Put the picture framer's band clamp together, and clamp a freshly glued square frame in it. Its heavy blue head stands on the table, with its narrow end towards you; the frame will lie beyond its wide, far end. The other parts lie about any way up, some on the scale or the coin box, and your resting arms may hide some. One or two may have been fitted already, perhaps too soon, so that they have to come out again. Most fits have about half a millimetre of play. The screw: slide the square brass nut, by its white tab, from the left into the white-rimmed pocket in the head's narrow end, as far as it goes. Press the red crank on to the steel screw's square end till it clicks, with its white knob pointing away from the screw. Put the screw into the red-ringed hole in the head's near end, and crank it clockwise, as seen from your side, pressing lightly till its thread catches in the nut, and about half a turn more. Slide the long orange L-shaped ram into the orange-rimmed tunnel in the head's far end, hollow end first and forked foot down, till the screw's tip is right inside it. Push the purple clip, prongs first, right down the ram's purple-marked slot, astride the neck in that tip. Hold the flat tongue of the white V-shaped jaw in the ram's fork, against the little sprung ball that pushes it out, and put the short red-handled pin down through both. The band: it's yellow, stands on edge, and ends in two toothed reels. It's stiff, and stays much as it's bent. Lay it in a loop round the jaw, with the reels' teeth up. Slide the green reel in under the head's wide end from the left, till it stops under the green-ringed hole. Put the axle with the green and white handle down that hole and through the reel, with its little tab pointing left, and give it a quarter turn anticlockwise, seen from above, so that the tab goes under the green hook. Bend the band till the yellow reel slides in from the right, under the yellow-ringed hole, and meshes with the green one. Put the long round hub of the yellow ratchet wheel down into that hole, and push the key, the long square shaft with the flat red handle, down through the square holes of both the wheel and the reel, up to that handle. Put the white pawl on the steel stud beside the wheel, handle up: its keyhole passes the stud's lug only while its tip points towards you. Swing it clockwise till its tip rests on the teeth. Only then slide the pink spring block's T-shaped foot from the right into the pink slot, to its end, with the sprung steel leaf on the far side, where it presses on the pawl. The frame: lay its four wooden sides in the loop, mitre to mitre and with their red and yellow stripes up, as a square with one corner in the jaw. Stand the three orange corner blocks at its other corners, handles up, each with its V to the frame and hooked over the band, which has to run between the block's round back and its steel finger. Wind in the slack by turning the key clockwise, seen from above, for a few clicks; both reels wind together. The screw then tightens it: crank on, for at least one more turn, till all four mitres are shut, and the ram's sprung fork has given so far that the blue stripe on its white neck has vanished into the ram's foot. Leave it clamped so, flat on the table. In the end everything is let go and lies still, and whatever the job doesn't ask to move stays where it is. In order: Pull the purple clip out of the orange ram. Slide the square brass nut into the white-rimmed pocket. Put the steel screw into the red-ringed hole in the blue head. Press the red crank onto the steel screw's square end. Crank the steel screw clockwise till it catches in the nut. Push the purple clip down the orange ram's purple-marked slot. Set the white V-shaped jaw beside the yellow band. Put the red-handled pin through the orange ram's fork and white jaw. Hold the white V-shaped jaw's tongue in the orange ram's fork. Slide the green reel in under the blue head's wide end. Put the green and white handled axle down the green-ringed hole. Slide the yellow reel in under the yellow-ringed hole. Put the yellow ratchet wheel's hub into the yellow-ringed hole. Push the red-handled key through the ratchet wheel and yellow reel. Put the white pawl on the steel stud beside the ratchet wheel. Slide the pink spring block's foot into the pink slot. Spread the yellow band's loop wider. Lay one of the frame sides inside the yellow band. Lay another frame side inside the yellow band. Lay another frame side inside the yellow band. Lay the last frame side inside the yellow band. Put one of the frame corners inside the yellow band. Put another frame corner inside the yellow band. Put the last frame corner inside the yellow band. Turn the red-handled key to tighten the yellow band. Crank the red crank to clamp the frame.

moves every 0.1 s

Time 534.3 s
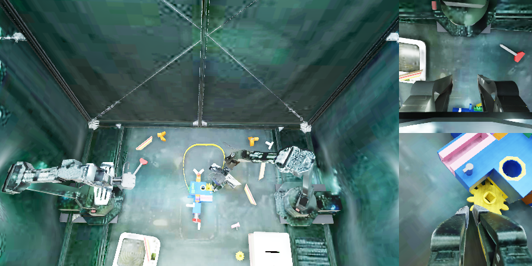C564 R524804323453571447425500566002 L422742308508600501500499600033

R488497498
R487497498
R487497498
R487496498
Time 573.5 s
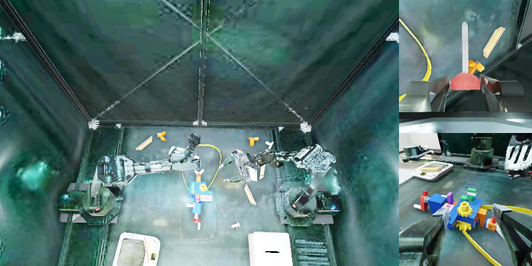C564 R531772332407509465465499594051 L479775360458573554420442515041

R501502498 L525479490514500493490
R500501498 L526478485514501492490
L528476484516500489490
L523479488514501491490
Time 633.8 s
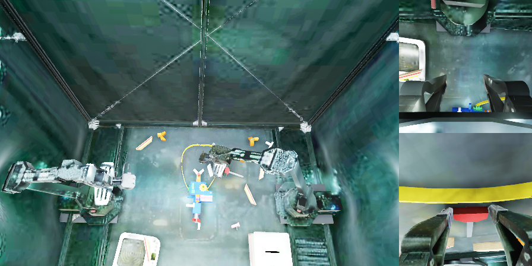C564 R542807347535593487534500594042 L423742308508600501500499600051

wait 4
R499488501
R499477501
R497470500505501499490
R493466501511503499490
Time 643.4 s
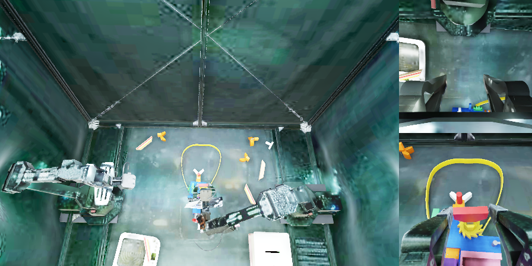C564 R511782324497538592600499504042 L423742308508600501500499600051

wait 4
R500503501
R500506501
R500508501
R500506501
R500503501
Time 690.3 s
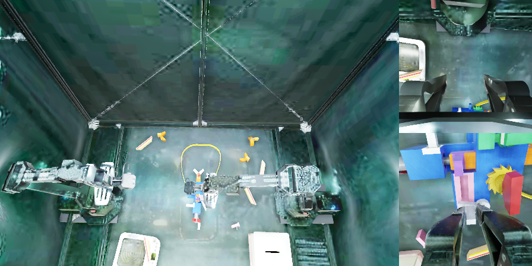C564 R518787312499600500509500600010 L423742308508600501500499600051

R500507500
R500505501
R500503500
R500503500
R500503500
R500503500
R501503500
R501503500
R501503500
R500503501
R500503501
R500503500
R500503500
R500503500
R500503501
R500503500
R499502501500508500491
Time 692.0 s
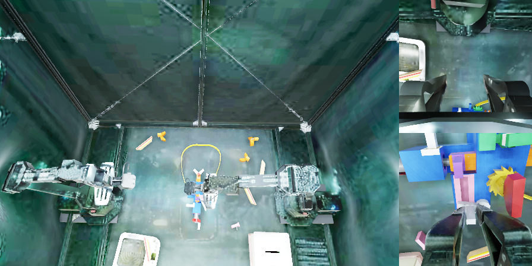C564 R518788312498600500510500599010 L423742308508600501500499600051

R498502501500515500491
R497502501500520499491
R496502502500521499491
R496502502500522499491
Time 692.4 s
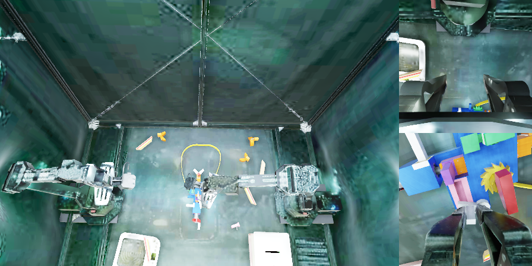C564 R518788312498600500529500596010 L423742308508600501500499600051

R497503502500522499491
R497502502500521499491
R497502502500521499491
R497502503500522499491
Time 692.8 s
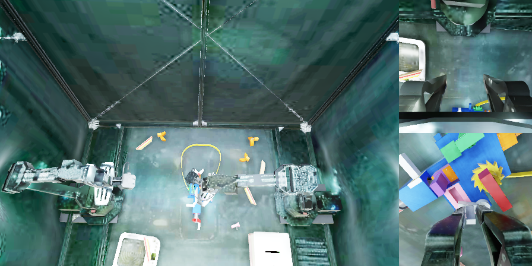C564 R517789313499600500557500582010 L423742308508600501500499600051

R497502503500522499491
R498502503500521499491
R498502503500521500491
R498502503500521500491
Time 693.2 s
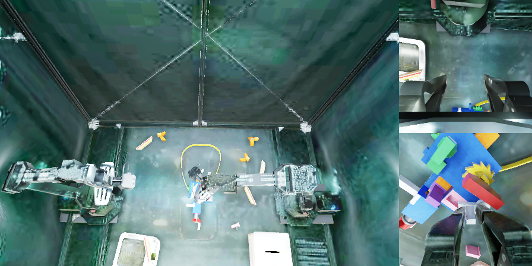C564 R516788314498600501576501565010 L423742308508600501500499600051

R498502503500522499491
R499502504500522499491
R498502504500521499491
R499502504500521499491
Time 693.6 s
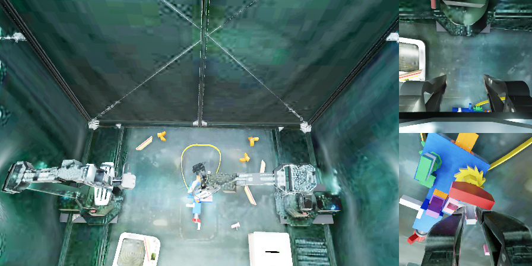C564 R515788315498600501591501542010 L423742308508600501500499600051

R499502504500521499491
R500502504500522499491
R500502504500522499491
R500502504500522499491
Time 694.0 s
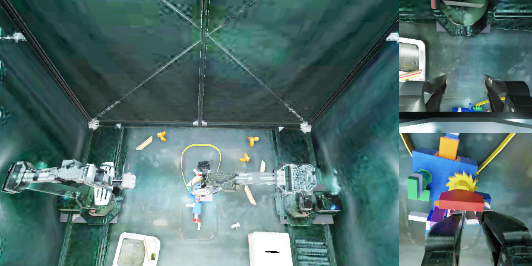C564 R515788316499600501599501516010 L423742308508600501500499600051

R500502504500521499491
R500502502500513499491
R501502501500506499491
R500502501
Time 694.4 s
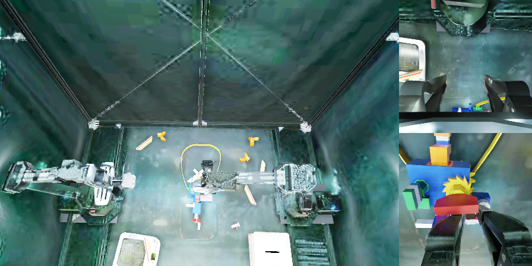C564 R515789316499600501600501503010 L423742308508600501500499600051

R500502501
R500502501
R500502501
R500502501
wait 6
R501502501500501499514
R501502501500501499508
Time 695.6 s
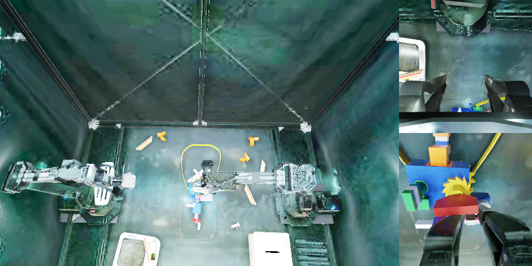C564 R515789316499600501600501502016 L423742308508600501500499600051

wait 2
R500498501
R500498501
R499498500
R499498500
R499498500
R499498501
R499498501
R499498500
R499498500
R499498500
R499498500
R499498501
R499498501
R499498500
R499498500
R499498500
R499498501
R499498501
R499498500
R499498500
R499487500
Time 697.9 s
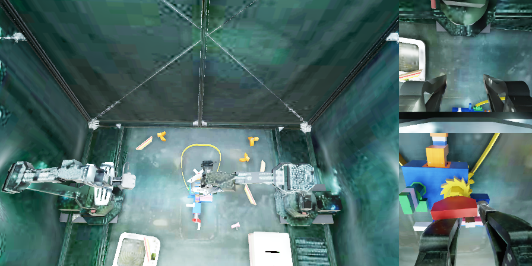C564 R516789316500600501600500502018 L423742308508600501500499600051

R499475500
R501472497500496500500
R502473493500492500500
R505483487499486499507
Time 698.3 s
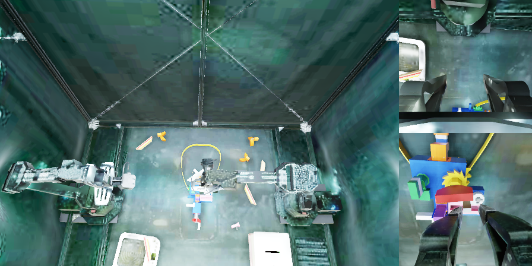C564 R516782316502600500600498506019 L423742308508600501500499600051

R506490482499481499507
R507495478499479498507
R509498477499478498500
R511501478499478497500
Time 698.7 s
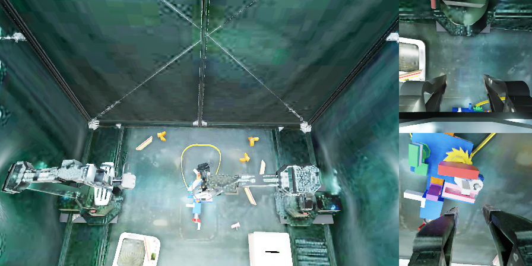C564 R518781310504600500595496530026 L423742308508600501500499600051

R513503478498478497500
R514504479498478496500
R514504479498478497500
R514504479498478497506
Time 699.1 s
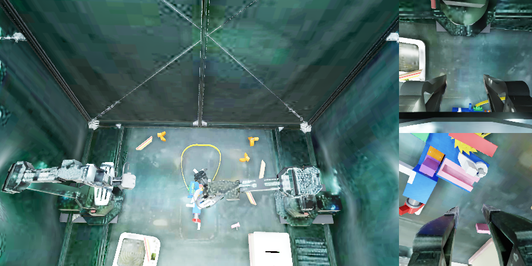C564 R522783304508600500584493554028 L423742308508600501500499600051

R514504479498478497506
R515505480498478497505
R516505480498478496500
R516505481497478496500
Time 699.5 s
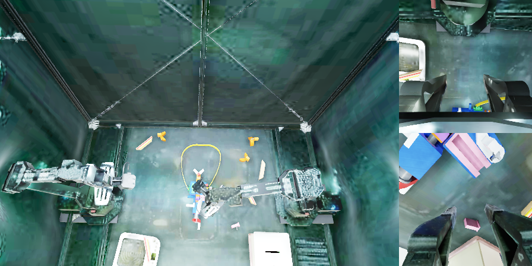C564 R525785298511599501567492574033 L423742308508600501500499600051

R516505481497478496500
R516505482497478496500
R516504482497478497500
R517504483497478497506
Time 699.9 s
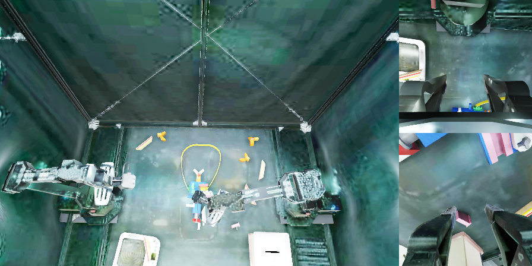C564 R529787293515599501546492589035 L423742308508600501500499600051

R517504483497478496506
R517505483497478496500
R518505483497479496500
R518505484496479496500
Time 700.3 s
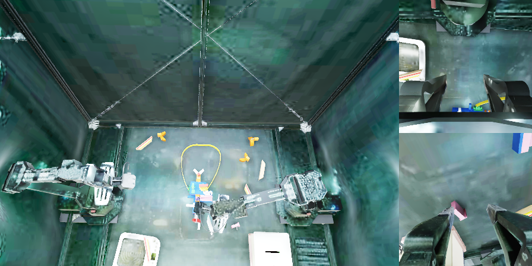C564 R533788289518598503524493597039 L423742308508600501500499600051

R518505484496478496500
R518505485496478496500
R518504486497480496500
R514502489497486497500
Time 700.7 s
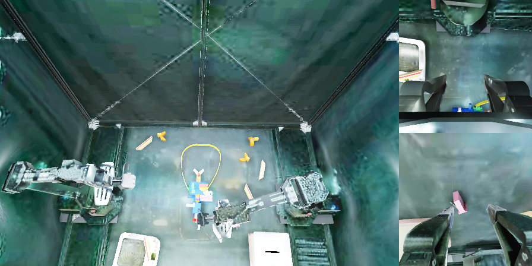C564 R538790284522597504497496600039 L423742308508600501500499600051

R513502491498488497500
R512502492498488498500
R512502492498488498500
R511502492498489498500
